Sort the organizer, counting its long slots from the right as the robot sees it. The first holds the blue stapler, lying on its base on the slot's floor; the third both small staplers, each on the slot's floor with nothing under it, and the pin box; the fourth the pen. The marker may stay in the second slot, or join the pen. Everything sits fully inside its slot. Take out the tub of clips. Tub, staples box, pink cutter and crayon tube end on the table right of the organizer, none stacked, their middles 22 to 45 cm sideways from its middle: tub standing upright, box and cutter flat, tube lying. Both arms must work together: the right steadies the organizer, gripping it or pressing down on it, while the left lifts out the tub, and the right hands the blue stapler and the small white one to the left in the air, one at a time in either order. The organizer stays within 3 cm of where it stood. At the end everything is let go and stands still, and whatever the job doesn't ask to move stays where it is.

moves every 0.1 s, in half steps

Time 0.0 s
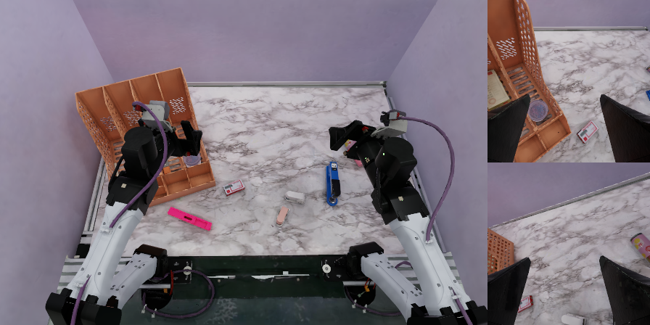C561 R574670366486516598592539506086 L464672367531521593594477474087

R472512495497494497495 L500508503493504511500
R445526491496490495495 L500518506488506520500
R434532487495488494500 L499520508485508526500
R433538488495490491494 L499512508488510529500
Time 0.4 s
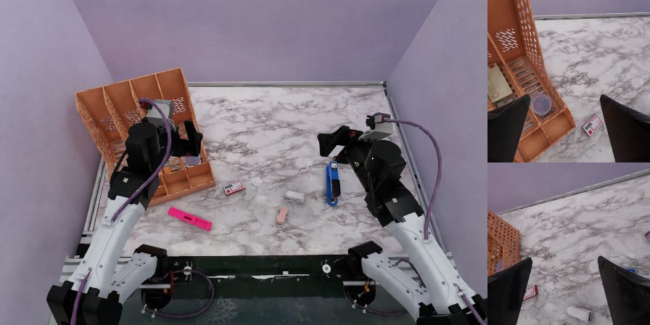C561 R565674364478520595592537514081 L464676368531531590595481474087

R440534493497494490494 L497506505489512530500
R432534494497494490500 L497504505490514532500
R453520500502498493500 L498502504492512525500
R454518502505500493494 L500506503491514523500
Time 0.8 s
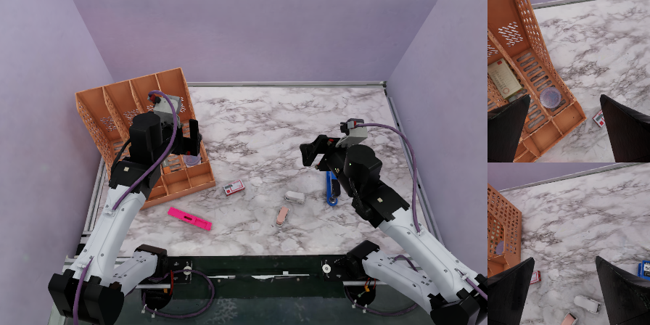C561 R554681361471526592592533520075 L463679369530541586595491471087

R452516501505502493494 L500508503489516525500
R435518497505498493500 L501506504489518527500
R448512500503498495500 L504502505492516522500
R452514501506500495494 L503504503491518521495
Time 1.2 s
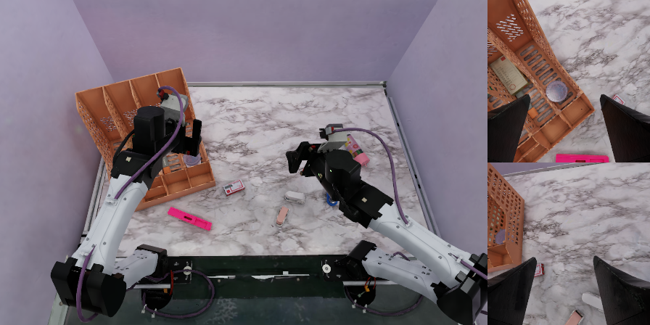C561 R544686359468529590593528524070 L463681370529550582594500466086

R449514501506502495494 L501506502490520522495
R431520498505498493500 L502506506487522524500
R443516498503498495500 L505502503491518521500
R449512501506502495494 L501506502490520519500
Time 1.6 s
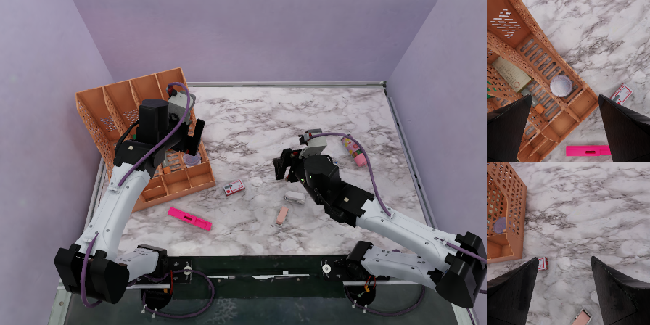C561 R534693357465533588593523528064 L463684371530558576591506460082

R446504501509502498494 L503508500488520520500
R426508496509500495500 L501508504487522522500
R440502500507500499500 L504504505491520518500
R441496505507502499494 L501508502489522517500
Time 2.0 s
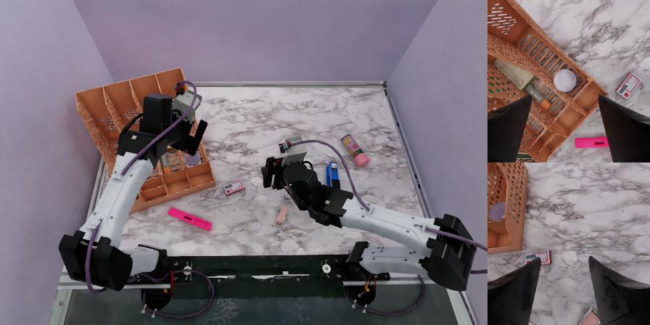C561 R525700354464537586593516532058 L463687372529566569587511453082

R437484506511504501494 L503510500489524517500
R419486503511502501500 L504508505485526520500
R433486501510502502500 L503506503489522515500
R436490504510504502494 L503510500486522514500
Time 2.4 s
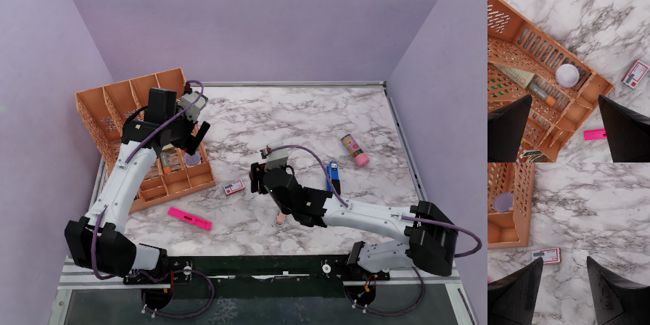C561 R515705353464538585593511535053 L463689373529573562582515444082

R434488506510506502494 L502510499486524514500
R415492501511504501500 L501512502484526516500
R430490501510504502500 L501508502488522513500
R436494502508506501494 L502512499486524512495
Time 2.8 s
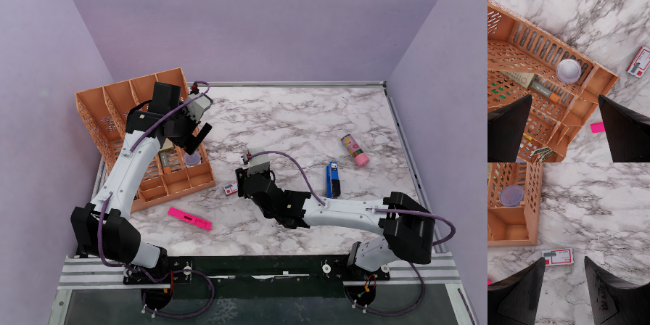C561 R505709351464539585593506537047 L463692374528580554576516437082

R434492503508506501494 L502510499485526513495
R416496500510506499500 L501512502482528513500
R433498498508504501500 L503508500486524509500
R435506500509506498495 L502514496484526509500
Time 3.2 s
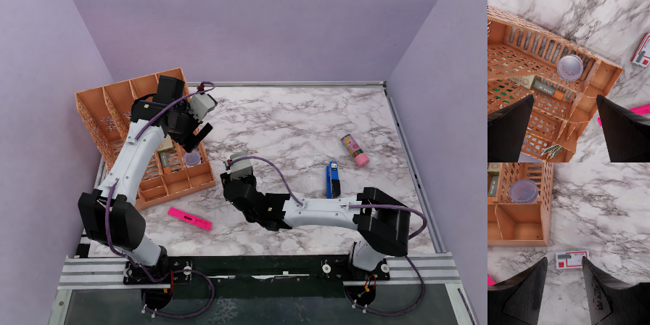C561 R495713350464540585592501539042 L463695376527585545568516429078

R436506504510508499495 L500514494481528508500
R423504507510508499500 L502514499479530510500
R432522518508506501500 L501522502475536511500
R449532535507508502500 L502532496469540513500
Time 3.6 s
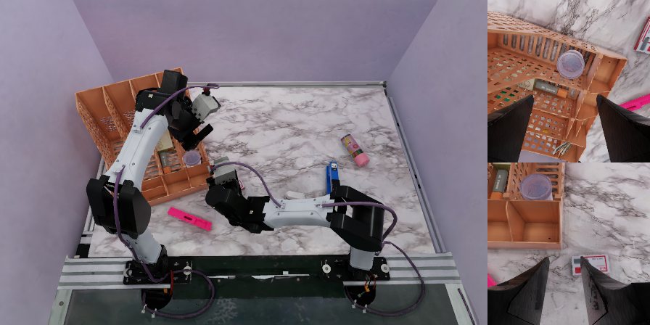C561 R485719349465540585592497539038 L462698378526590534558513420078

R471516537508508504500 L500536494465546511500
R482494531508508506500 L499540493464548510500
R489474525509506508500 L497554490463546505496
R490464522508506509500 L498562488464544504495
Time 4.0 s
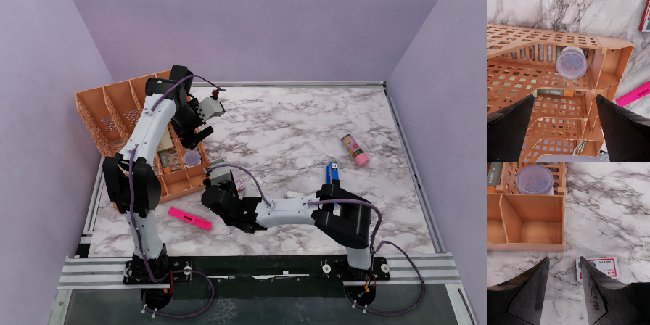C561 R483724351466540585592496538038 L462706381525596515541504409075

R493466519506506508500 L498566486472534500500
R494468518506506508500 L501560486480524498500
R494470518508506506500 L503544487489514496500
R494470518508506506500 L503538487492510494500
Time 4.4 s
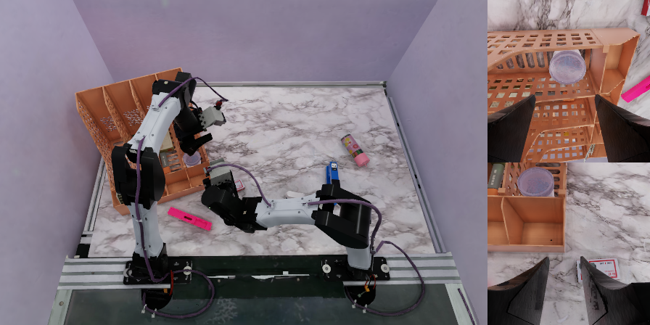C561 R483724351466540585592496538038 L461715380523597503532496405073

R494470518507506505500 L506534495496506493500
R496472517507506505500 L507532496498506491500
R496472517507506505500 L507524496499504493500
R496472517507506505500 L509518498499504493500
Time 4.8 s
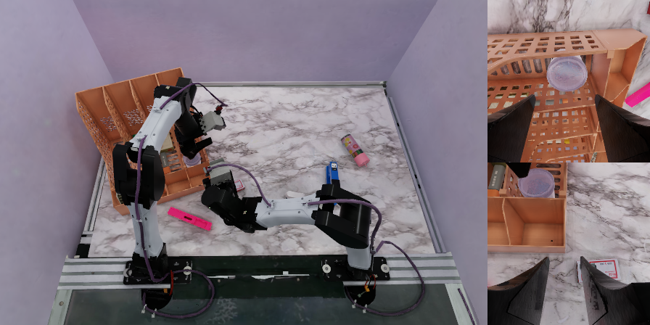C561 R483724351466539585592496538038 L461720380524597502531495405073

R496472517507506505500 L509514498499504493500
R496472517507506505500 L507514496499504493500
R497474515507506505500 L506518492498504494500
R499482511504506505500 L508516491498504494500
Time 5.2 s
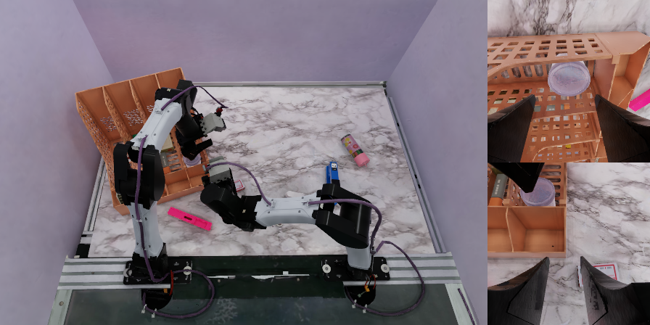C561 R482721353467537587593497537038 L461722380524597503531495405073

R501492507 L506508492498504494500
R500496503 L508500494498504494500
R500496503 L508496494498504494500
L506496492498504494500
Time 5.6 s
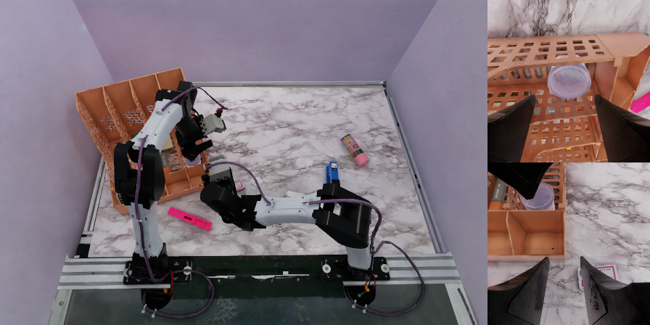C561 R482720353467536587593498536038 L461723381524597503531495405073

L506496492498504494500
L506496492498504494500
L506498492498502494500
L508498491498502494500
L506498492498502494500
L506496492498502494500
R502504499 L506496492498502494500
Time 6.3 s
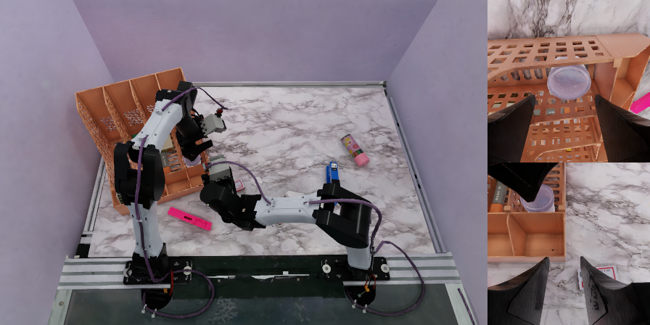C561 R482720354467536587593498536038 L461723381524597503531495405073

L506496492498502494500
L505496493
L504496492
L504496492
R495516512 L504508486
R488528526499502498500 L503518482
R483538535 L505526481
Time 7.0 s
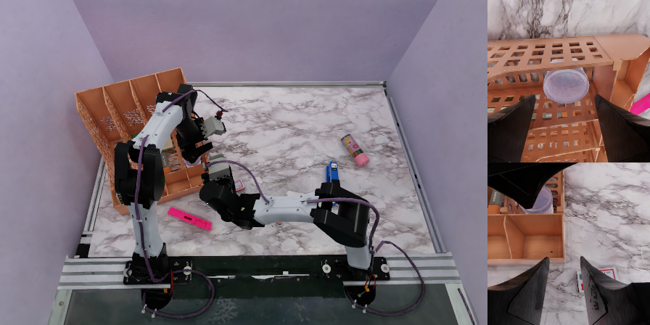C561 R482721356469536588594497534038 L461727379524597501531493405073

R481542537 L504520486
R482528523 L506504495505500496500
R480518517 L507500499506500495500
R475510513501494504500 L508496501506500495500
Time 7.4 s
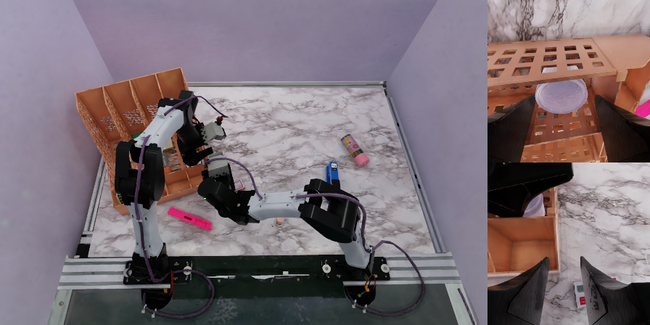C561 R481727360472537589595496531038 L461731378524597500531492405073

R475512513501494504500 L507498499506500495500
R479514510500494503500 L506492498503500495500
R484516509500492500500 L506492498503500495500
R482512507500492500500 L506494498
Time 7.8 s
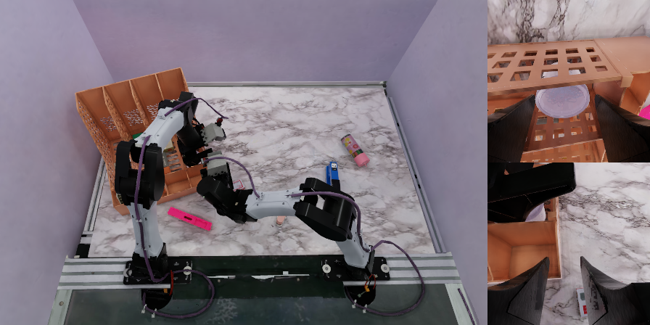C561 R480729362473537589595497531038 L461733378524597501531493405073

R481512508501492502500 L507498496
R482514510500492503500 L507502496
R484514509500492503500 L506504495
R484510506498492501500 L506502495
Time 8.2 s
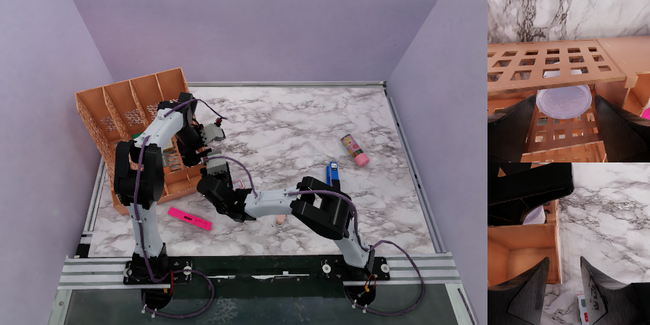C561 R480731364473536589595497531038 L460733378525597502531494405073

R483506501500492500500 L506500495
R483502499500492500500 L509496495
R486504496500492500500 L509496495
R488504495500492500500 L509496495
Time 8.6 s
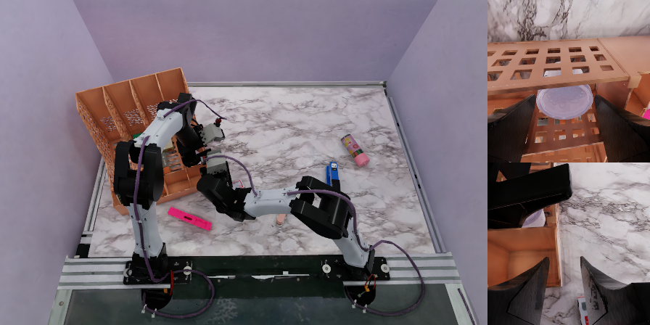C561 R479730365472536589595497531038 L460734378525597502532494405073

R488506495500492500500 L509496495
R488506495500492500500 L509496495
R488506495500492500500 L509496495
R488506495500492500500 L509496495
R489508493499492498500 L508496494
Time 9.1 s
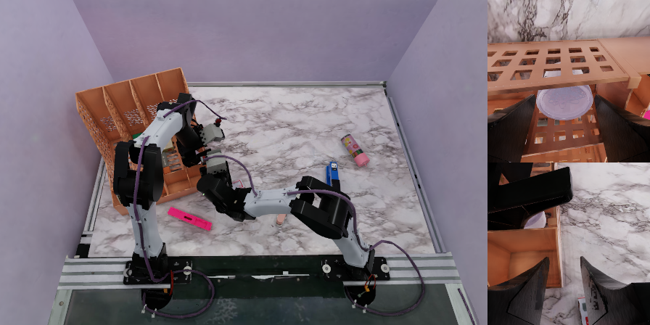C561 R479730365472536589595498531038 L460734378525597502532494405073

R489508493499492498500 L508496494
R489508493499492498500 L506496495
R489508493499492498500 L503496497
R489508493499492498500 L503496497
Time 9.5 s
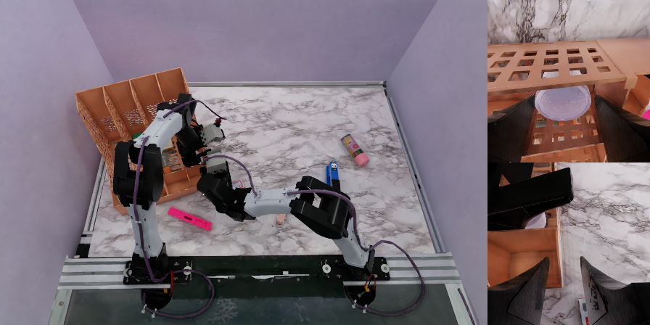C561 R479730365472536589595498531038 L460734378526597502531494405073

R489508493499492498500 L503496497
R491508495499492498500 L503496497
R492506496 L503496497
R495504497 L503496497
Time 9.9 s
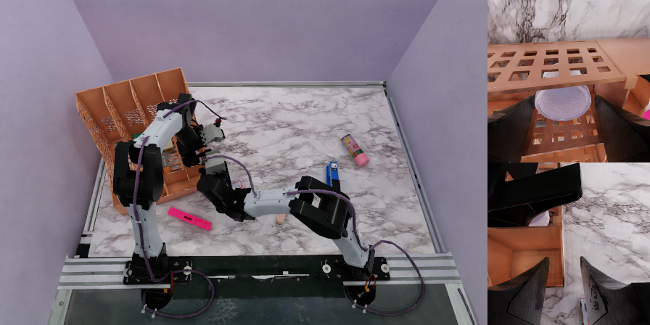C561 R478731364470536588594497533038 L460734378526597502531494405073

R497502497 L503496497
L503496497
L503496497
L503496497
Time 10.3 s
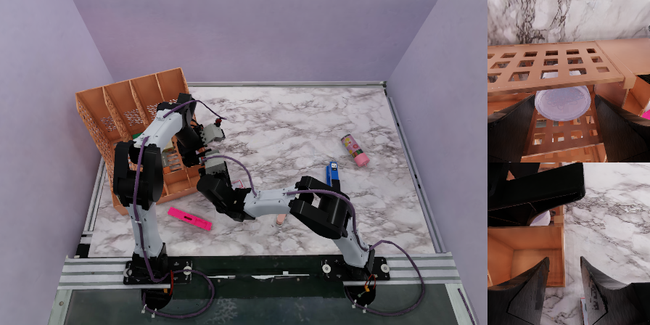C561 R478731364469536588594497534038 L461734378527596502531493405073

L502498499
hold
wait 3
R502504499
R502504499
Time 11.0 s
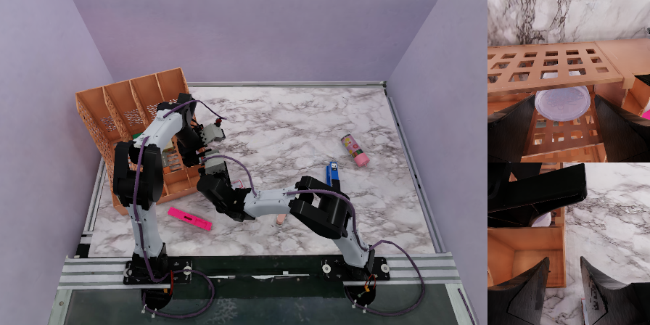C561 R478731364469536588594498534038 L461734378527596502531494405073

R502504499500500500463
R502504499500500500463
R502504499500500500476
R502504499
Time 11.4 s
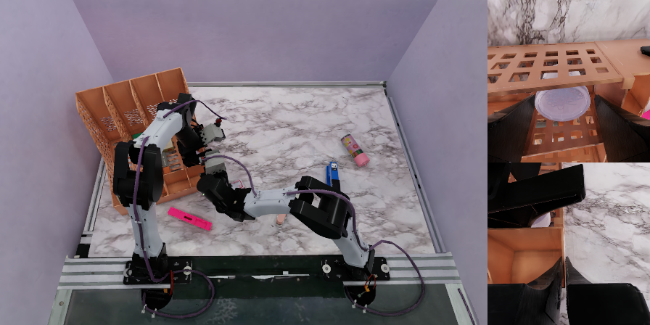C561 R478730364469536588594498534003 L461734378527596502531494405073

R502504499
R502504499
R500504497
R500504497
R500504497 L500498500501500502466
R502504499 L500498500501500502466
R502506499 L497500503501500502475
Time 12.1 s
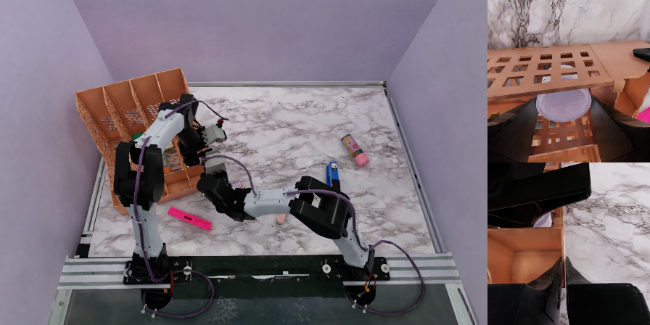C561 R478730364469536588594498534003 L462733377527596501530493405060

R502506499 L491500505501498502480
R500504497 L490500506503498500480
R500504497 L490500506503498500480
R500504497 L491500508
R502504499 L491500508
R502504499 L491500508
R502504499 L491500508
R500504497 L491476505
R502504499 L493454504
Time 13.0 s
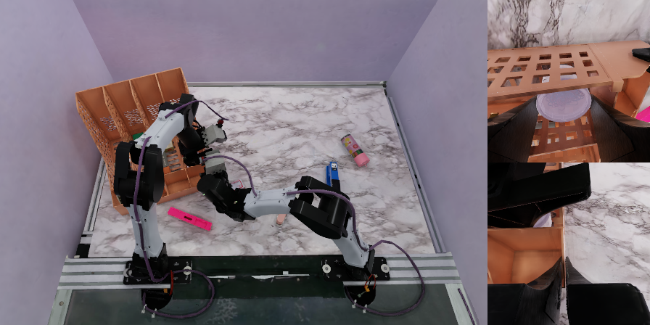C561 R478730364469536588594498534002 L462733377527596500530492405060

R502504499 L493430501
R502504499 L494412500
R502504499 L495404491
R502504499 L496404483
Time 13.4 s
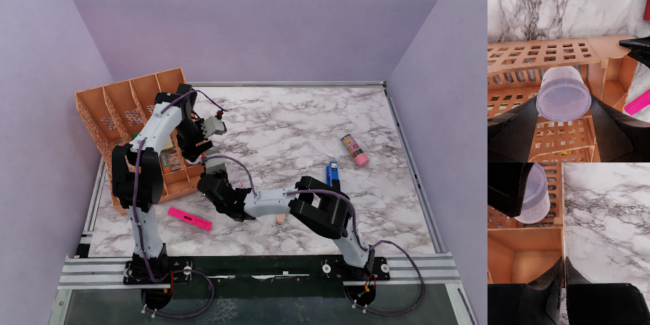C561 R478730364469535588594498534002 L463721378527596503530495405060

R502504499 L496408477
R502504499 L497412474
R502504499 L494438477494496502490
R502504499 L492464481494496502490
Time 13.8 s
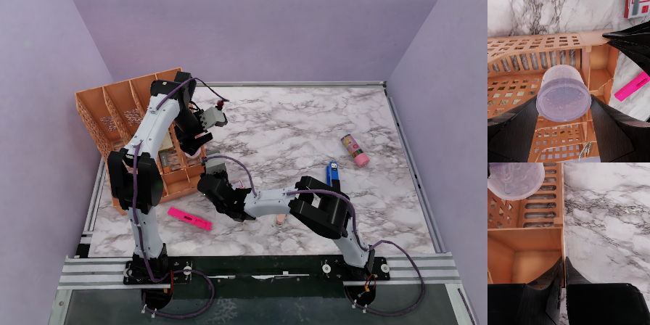C561 R478730364469535588594498534002 L464709376528596504529495404060

R500504497 L489488483494496502490
R502504499 L491496489
R502504499499500498533 L492496496
R502504499499500498533 L492496499
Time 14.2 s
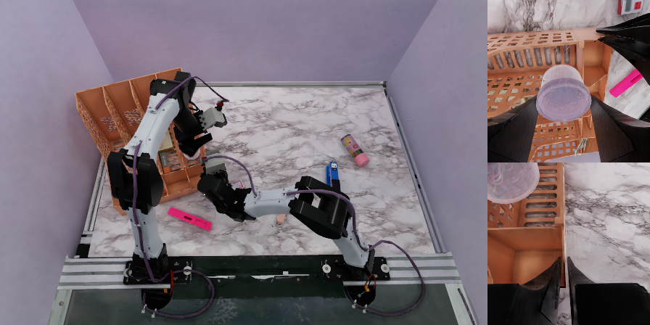C561 R477731364468536588594498535019 L463709375527596501529493405060

R502504499499502498528 L492496499
R504502502 L493496501
R504502502 L493496501
R505500503 L493496501
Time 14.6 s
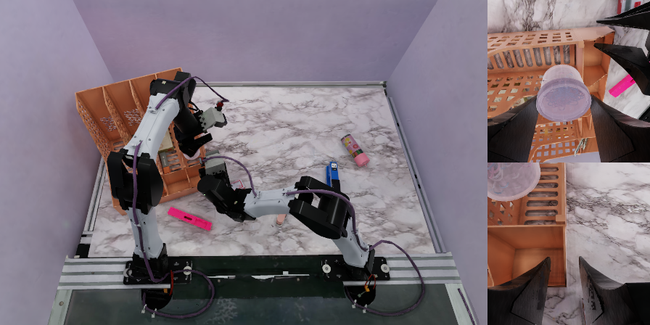C561 R477731364468536588594498535034 L463709375527596501529493405060

R504498502 L493496501
R505498503 L493496501
R505498503 L493496501
R513492484 L521490509
R520486462 L549484519501500502490
R525480453 L567480524
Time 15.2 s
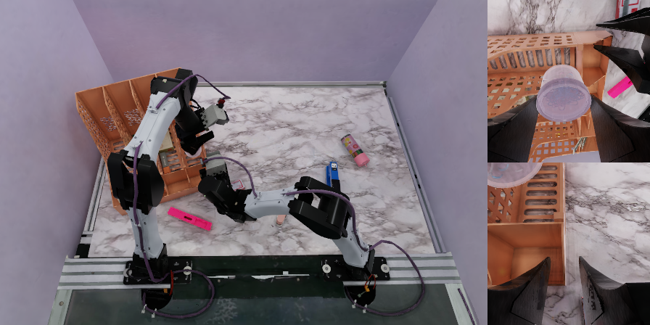C561 R478731363468536588594499535035 L467704376528596505530496405060

R540468445 L583500527
R552462446 L580530524490500506490
R564458454 L579546525485498507490
R555464469499504496500 L558544522488496507490
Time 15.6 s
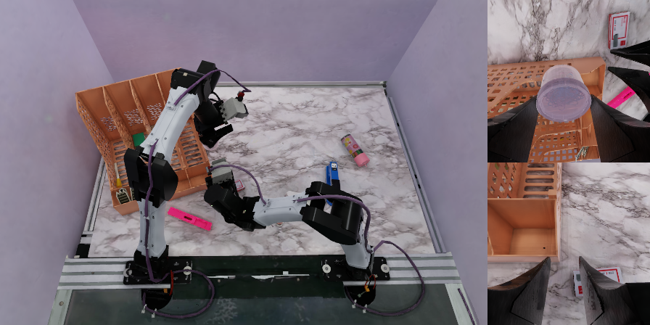C561 R484730355468538587593496537035 L481702380530595505527496404060

R561450488500506500500 L556550523491496508490
R567432502502508506500 L555558522492494509490
R580420508502508509500 L567568530494494508490
R564422511503506510500 L556568526495496509490
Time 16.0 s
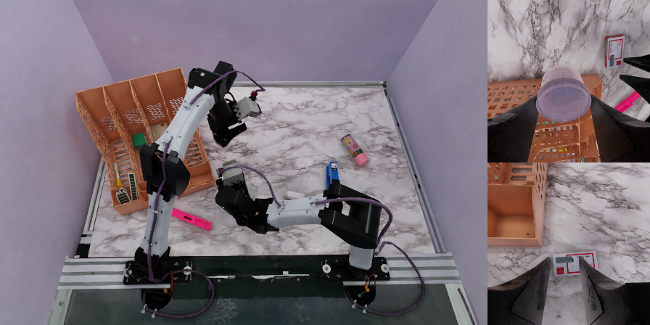C561 R494726353468539586593495536035 L491706382530595503528494404060

R571434510502508509505 L547578525495496509490
R578454503500506503505 L539580528496494508490
R594466494496504498500 L544584536502494506490
R576466497 L537576537504494505490
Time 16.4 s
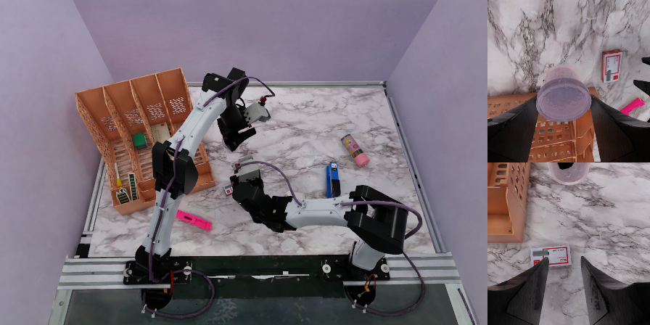C561 R505722353469540586593495535039 L497713383529596500529492405060

R576462497496506501505 L528580534504496505490
R577470493496506501505 L516588526502498506490
R596480487493508498500 L506600523501498507490
R579482491494508500500 L505586522502498506490
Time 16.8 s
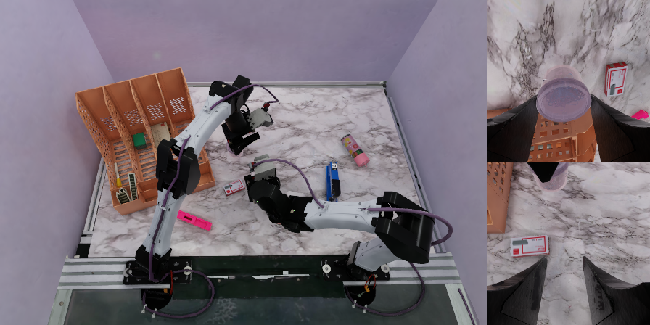C561 R517720351471543585594495535044 L499722383528596499530490405060

R579478491494508500505 L506570526507498505490
R580482490492510499505 L508558528510498502490
R598488486490512498500 L505560525508500504490
R582486489493510498500 L503552519507500505490
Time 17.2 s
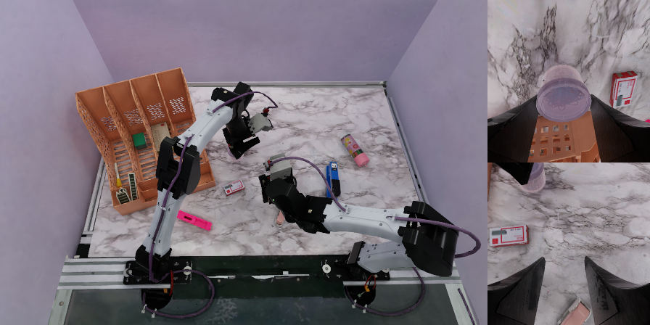C561 R528718350473546585594495532048 L500729384528596499530490405060

R581488487492512499505 L503544519508500504490
R584492485492514499505 L503542519508500504490
R600496482487516497500 L500546516507500505490
R582494486492514499500 L500534516507500505490
